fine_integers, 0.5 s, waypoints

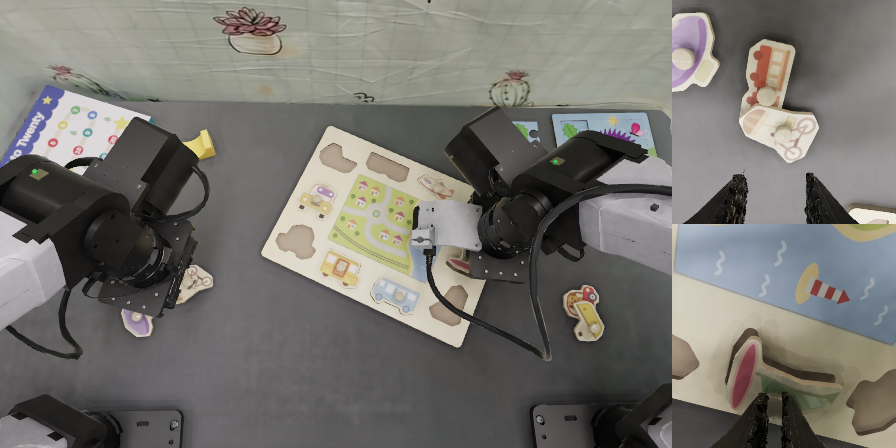R 222 -159 32, 0 1 -100, 99 -13 0, 10. L 187 217 68, -1 0 -100, 96 -27 0, 31. Camera 82 33 627, 29 -2 -96, -1 -100 1
22165,-15894,3180,-23585,-20734,-106,973,18685,21746,6818,-25029,-18981,105,3097

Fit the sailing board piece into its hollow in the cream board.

22118,-15627,3132,-23427,-20922,-181,0,19198,21752,3787,-24166,-18019,654,3156
